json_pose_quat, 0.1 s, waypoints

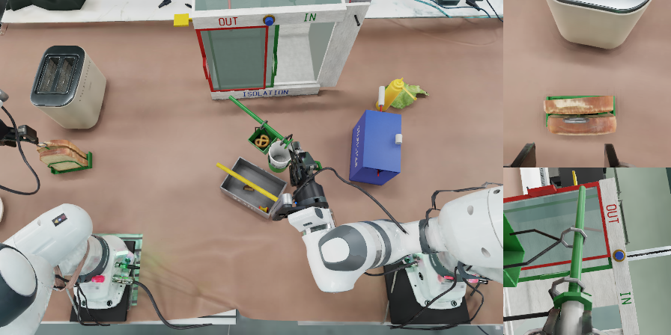R 258 -73 309, 98 20 -5, 8 -17 98, 18. L 312 703 247, 18 4 -98, 18 -98 -1, 55. Camera -50 34 1037, 33 1 -94, -1 -100 -1
{"right": {"position": [0.258, -0.073, 0.309], "rotation": [0.386, 0.509, 0.514, 0.573], "gripper": 0.018}, "left": {"position": [0.312, 0.703, 0.247], "rotation": [0.012, -0.992, -0.089, -0.090], "gripper": 0.055}}

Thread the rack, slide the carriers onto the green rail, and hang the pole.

{"right": {"position": [0.258, -0.074, 0.309], "rotation": [0.386, 0.510, 0.511, 0.575], "gripper": 0.000}, "left": {"position": [0.326, 0.704, 0.216], "rotation": [0.009, -0.993, -0.085, -0.087]}}
